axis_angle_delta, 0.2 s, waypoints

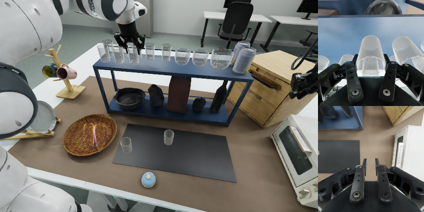R 438 -373 404, 26 2 -97, 5 -100 0, 22. L 638 284 412, 34 2 -94, -5 100 0, 54. Camera -36 26 700, 72 13 -68, 19 -98 2

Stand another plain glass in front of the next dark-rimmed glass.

right position: 0.0 0.0 0.0; rotation: 0.37 -0.18 -0.91 0.1; gripper: 2.2
left position: 0.4 0.0 -0.4; rotation: -0.69 0.07 0.72 0.2; gripper: 1.3
